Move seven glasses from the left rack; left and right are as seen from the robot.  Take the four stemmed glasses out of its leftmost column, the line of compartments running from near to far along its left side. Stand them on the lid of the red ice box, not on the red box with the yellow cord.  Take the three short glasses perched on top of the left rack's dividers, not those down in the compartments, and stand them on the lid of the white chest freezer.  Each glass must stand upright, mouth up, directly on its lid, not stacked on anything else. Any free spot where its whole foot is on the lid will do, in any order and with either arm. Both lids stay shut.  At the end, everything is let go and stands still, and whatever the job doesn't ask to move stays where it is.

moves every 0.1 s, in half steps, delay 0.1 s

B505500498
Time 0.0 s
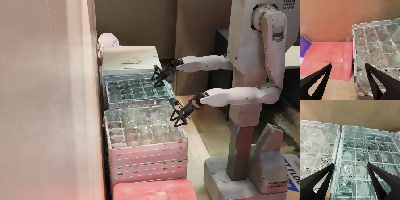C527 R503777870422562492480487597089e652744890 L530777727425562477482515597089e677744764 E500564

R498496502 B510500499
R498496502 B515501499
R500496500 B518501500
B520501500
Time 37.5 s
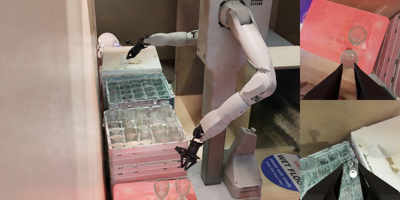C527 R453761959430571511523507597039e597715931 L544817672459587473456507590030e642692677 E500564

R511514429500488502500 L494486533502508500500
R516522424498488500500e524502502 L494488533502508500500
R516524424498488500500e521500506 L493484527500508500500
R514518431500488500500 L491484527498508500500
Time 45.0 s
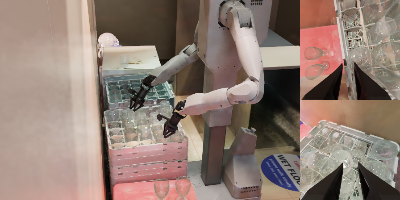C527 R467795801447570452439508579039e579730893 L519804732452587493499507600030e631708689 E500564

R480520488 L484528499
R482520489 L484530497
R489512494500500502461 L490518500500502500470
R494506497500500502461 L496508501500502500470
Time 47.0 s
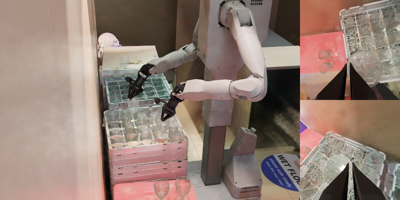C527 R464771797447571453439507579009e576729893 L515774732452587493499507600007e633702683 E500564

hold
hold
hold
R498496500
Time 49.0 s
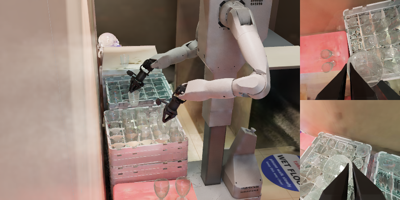C527 R464768820442570459449508586009e583726906 L518774725452588495500506600007e635695677 E500564

R511506571502510500492 L500500455
R510506569500510500492 L503502462
R510506571500510498492e520482548 L509506461
R511508573502510498492e517480550 L511506461
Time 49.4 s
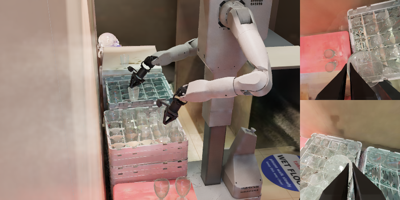C527 R465767834438570464456508590009e589724913 L518773718452587494500506600007e635689673 E500564

R507502572502510500492 L507504461
R503500576502512500492 L506506458
R510506571500510498492 L506508458
R513508563500508498492 L507510461498496500493
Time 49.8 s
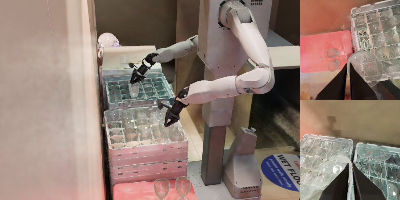C527 R465766849435570469464508593009e593721921 L520773712452587494500506600007e636685670 E500564

R510506571502510500492e521478540 L505514460
R509506573502510498492e521478540 L504520464500494500493
R507504572502510498492 L502522466500494500493
R505502576502512500492 L501526470498492500493
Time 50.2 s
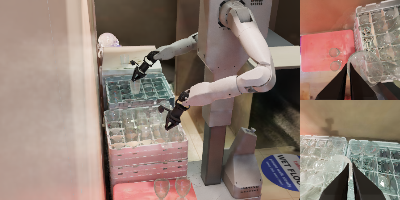C527 R466766863434570474471508595009e598717928 L521775705452587493497507600007e637683669 E500564

R510506569500510500492 L501532474498490500493
R511508565500508498492 L498532477500490500493
R510508571500510498492 L497534485502490500493
R509506573500510498492 L494536487500490500493
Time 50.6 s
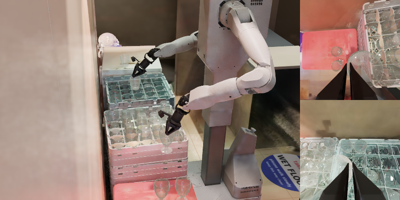C527 R467765877432570479479508597009e602713932 L521780700453588489492508599007e637685670 E500564

R507506572502510498492 L494538489500490500493
R509508573502510498492 L491538492500490500493
R509508573500512498492 L489536492500488502493
R510508571500510498492 L488532490500488502493
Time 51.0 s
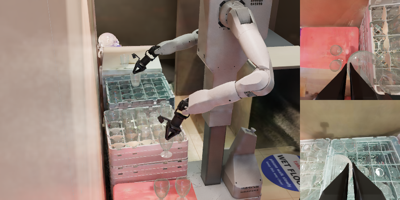C527 R467764891430570485486508599009e606710936 L521787699454588487485507599007e637690674 E500564

R510510571500510498492 L489534492500490500493
R509508575500510498492 L490536490500490500493
R507506574502512500492 L488534490500490502493
R507506572502512498492 L490534490500490502493e497538528
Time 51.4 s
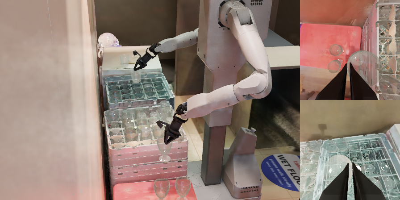C527 R468764906429570490494508600009e610707939 L519793697455588484479507597007e636695678 E500564

R510508571500510498492 L490536490500488500493e497538530
R510508571500510498492 L493536493500488500493
R506506576502512498492e516500503 L497540495500490500493
R506508576500512498492e514502499 L491538492500490500493
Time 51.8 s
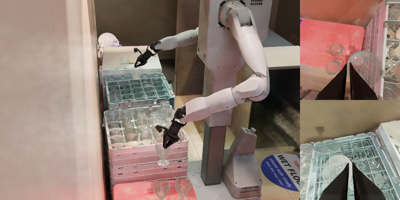C527 R469763920429570496502507600009e613705941 L518800695456588481472507596007e635701682 E500564

R508508570500510498492 L488534490498490502493
R512510569500510498492 L486532489498490502493
R511510571500510498492 L489534492500490502493
R509508573500512498492 L489534492500490500493
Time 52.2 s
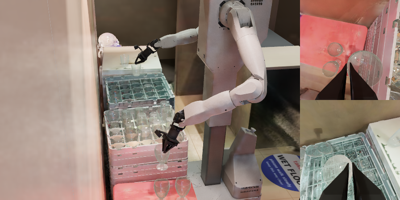C527 R470762934429570501509507599009e615704942 L517806694458588478465507594007e633706687 E500564

R507506572500512498492 L491534492500488500493
R505504574500512500492 L489534492500488500493
R505504572500510500492e503506496 L487532492500490502493
R507506574500510498492 L487534492498490502493
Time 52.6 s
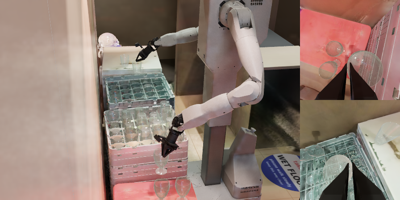C527 R471762949429570507518508598009e616703943 L516813692460588475459507591007e631710691 E500564

R509506575500512498492 L489536492498490502493
R508508569500512498492 L489534492500492500493
R508506570500510498492 L491534494500492500493
R507504574500510500492 L491534494500492500493e486528532
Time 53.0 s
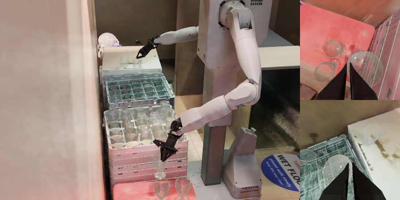C527 R472761963430570513525507596009e616703943 L515819691461588472453507588007e628714696 E500564

R507504574500512498492 L491534494500494502493e486526532
R505500576500512498492 L494538501500496500493
R503500576500512500492 L498542502500496500493
R501498571500510500492e486506499 L494536497
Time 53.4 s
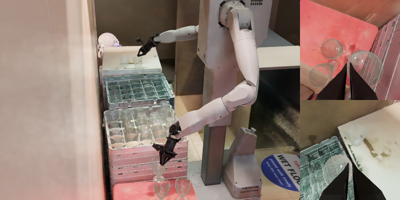C527 R473762977432571518533507594009e615702944 L515826690462588471450507586007e626718700 E500564

R501498573502512500492e482508499 L491532496500496502493
R503500574500512500492 L488532498
R505504572500510500492 L491532496
R503502574502510498492 L494530497
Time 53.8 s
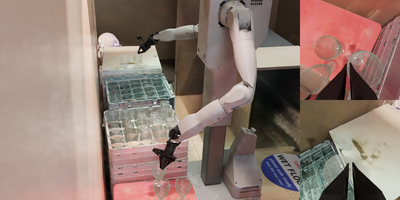C527 R474761991433570523540508591009e612702945 L514832690463588470448507585007e623720704 E500564

R501498571502512498492 L494524497
R497496548500508500492 L494516499
R497512530 L492510499
R500528522500502500492 L492508499
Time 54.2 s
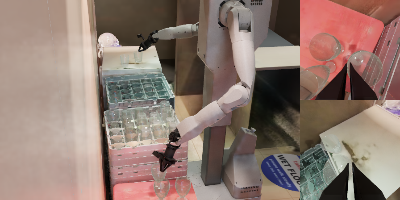C527 R474761999435570528546507589009e608701946 L515836690463588470448507585007e621721706 E500564

R502530523e483514491 L494508497
R503528517 L496508497
R500522510 L496508499
R499520504 L494508499
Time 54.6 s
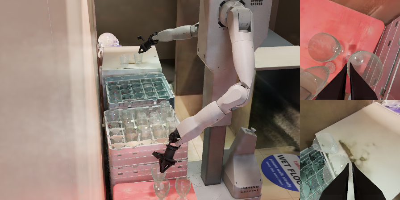C527 R475766999435571528547507588009e606702945 L514838689463588470448507585007e620722707 E500564

R499518504 L494508499
R499520504 L494508499
R500518502 L494506499
R500516500 L494506499
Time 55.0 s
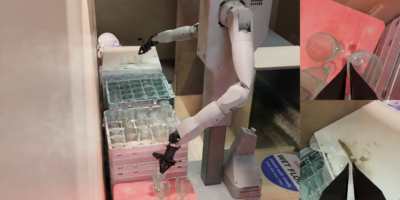C527 R474769999435571528547508588009e605703944 L514839690463588470448507585007e619722708 E500564

R502516502 L494506499
R502512502500502500532 L494504497498498500525
R502508502500502500532 L494502499498498500525
R502506500500500500525 L494502499498500500520
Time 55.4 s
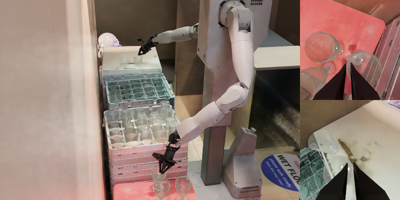C527 R474770999435570528547508588025e604703944 L514839690463588470448507585020e619722708 E500564

R504510499500500498506 L500506500
R506512499 L504508499
R504512499 L502506498
R504510501 L502506500
R504508501 L502504500
R502506500 L502504500
R502506500 L500504500
R500504500 L502504500
R500504500
R500504500
R500504500
hold
L500504498
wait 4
R500488500 L500498500
R500472500 L500494500
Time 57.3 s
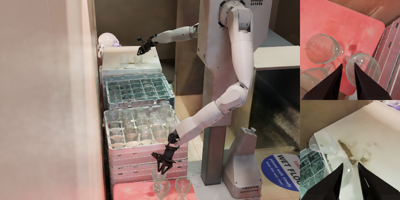C527 R474769999435570529547508588039e604703944 L513839689463588469447507585031e618722708 E500564

R499446496 L500488500
R504434491 L502486500
R502450490 L507490497
R510480465500492500500 L507486497
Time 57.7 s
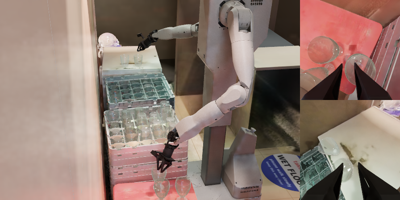C527 R474758999434570529547508588039e607702945 L512836690462587469448507585031e619722707 E500564

R519500438498488498500 L506478499
R526512425498486498500 L506468501
R526522425498488500500 L506464499
R525522429498488500500 L511464504502502500500
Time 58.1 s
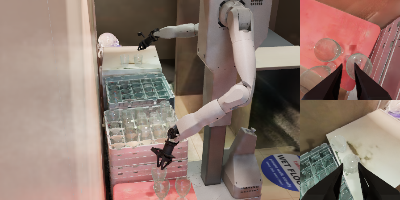C527 R476756994433570524540507591039e614701945 L512830690462587469448507585031e622720704 E500564

R523518429500488500500 L519466509500504500500
R521516429500488500500 L524472513500506500500
R521516427500488500500 L527480517500508498500
R523516431500488500500 L527484517500508498500
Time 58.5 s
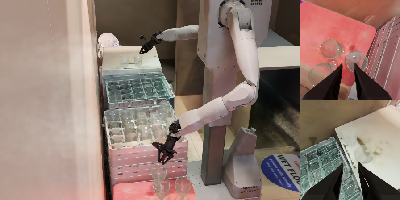C527 R479758980431570518532508594039e621702943 L514822692461587471450507587031e628717700 E500564

R523516431500488500500 L525484517500508500500
R523516431500490500500 L527486517500508500500e532494492
R521514431498490500500 L528488515500506498500e530494493
R521516431498488500500 L529490519500506498500
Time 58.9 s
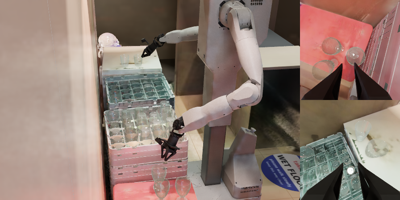C527 R483760966429570512524508597039e627702941 L518818695459587473455507589031e633714697 E500564

R521514431500488500500 L527488521500508498500
R520514433500488500500e526514480 L525488517500508498500
R521514431500488500500e525516476 L528488515500508498500
R521516429498490500500 L527486517500508500500
